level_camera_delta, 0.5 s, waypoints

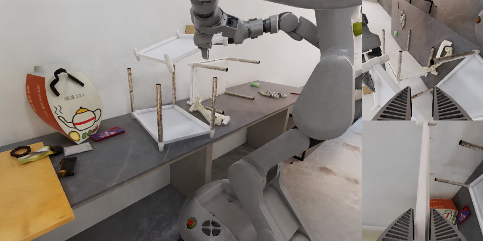R 123 32 1061, -95 19 24, 23 96 15, 29. L 102 77 858, 14 54 83, -24 83 -50, 39. Camera 503, 0 39 92, 100 0 0

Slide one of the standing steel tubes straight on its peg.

R462519486501499498471 L492467472490450435506
